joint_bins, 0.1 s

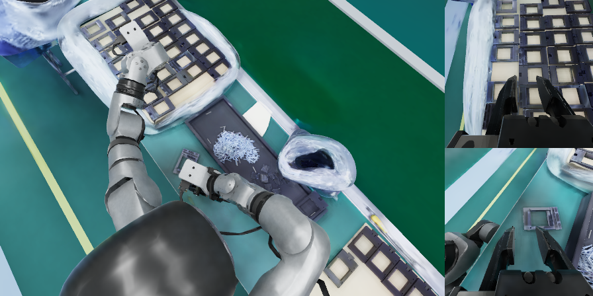R joints -116 -5 118 -2 89 -7 12, 107 163 42, -38 62 -69, 86 51 0, 34. L joints -29 72 24 37 -94 38 79, 202 535 99, -2 70 -71, 100 2 -1, 31. Camera 107 16 663, 19 25 -95, 80 -61 0

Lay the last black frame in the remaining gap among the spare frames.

125 119 130 116 125 126 126 113 128 128 128 128 128 128 128 99
